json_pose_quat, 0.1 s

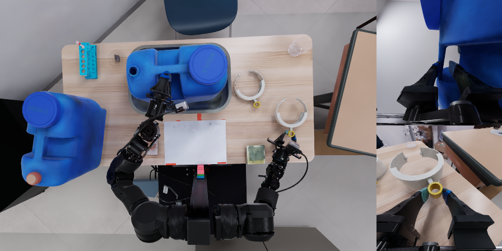R 227 -412 44, 79 -48 -38, -52 -85 -1, 28. L 455 100 394, 95 -32 -3, -4 -2 -100, 16. Camera 304 0 1214, -2 5 -100, -3 -100 -4
{"right": {"position": [0.227, -0.412, 0.044], "rotation": [0.148, 0.799, -0.226, 0.538], "gripper": 0.028}, "left": {"position": [0.455, 0.100, 0.394], "rotation": [0.400, -0.427, 0.577, -0.571], "gripper": 0.016}}

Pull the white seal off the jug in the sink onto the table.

{"right": {"position": [0.228, -0.416, 0.034], "rotation": [0.149, 0.800, -0.219, 0.539], "gripper": 0.000}, "left": {"position": [0.454, 0.098, 0.387], "rotation": [0.392, -0.430, 0.585, -0.566], "gripper": 0.000}}
